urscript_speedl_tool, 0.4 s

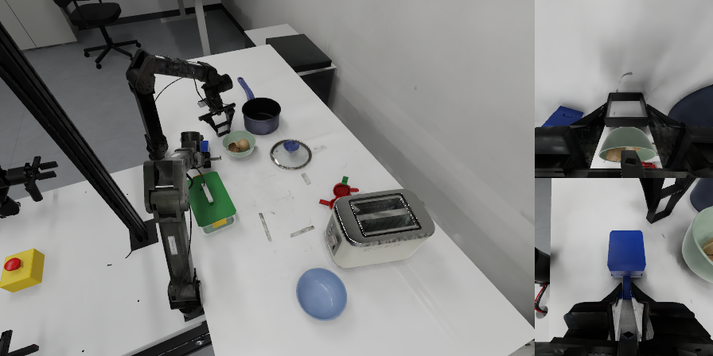R -261 785 722, -5 77 64, 100 -1 9, 12. L -196 764 904, 15 97 -21, 82 0 58, 61. Camera 798, 0 78 63, 100 0 0

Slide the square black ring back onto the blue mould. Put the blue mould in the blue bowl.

speedl(in_tool([0.078, 0.053, -0.122, 0.01, -0.04, -0.17]), a=5) # right
rq_move(255) # right
speedl(in_tool([-0.075, -0.030, -0.133, -0.02, -0.04, 0.25]), a=5) # left
rq_move(195) # left
